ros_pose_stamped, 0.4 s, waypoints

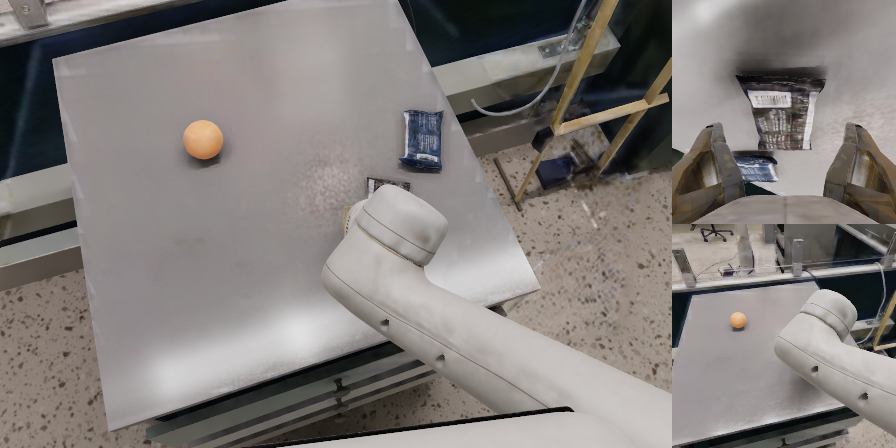R 458 -97 37, 48 -14 -86, 26 96 0, 92. Camera 154 4 740, 40 -4 -91, -12 -99 -1
pose: {position: {x: 0.4580, y: -0.0968, z: 0.0369}, orientation: {x: 0.128, y: 0.957, z: -0.037, w: 0.258}}
gripper: {position: 0.0922}

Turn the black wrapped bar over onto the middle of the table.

pose: {position: {x: 0.4802, y: -0.1026, z: 0.0073}, orientation: {x: 0.128, y: 0.957, z: -0.036, w: 0.257}}
gripper: {position: 0.0916}
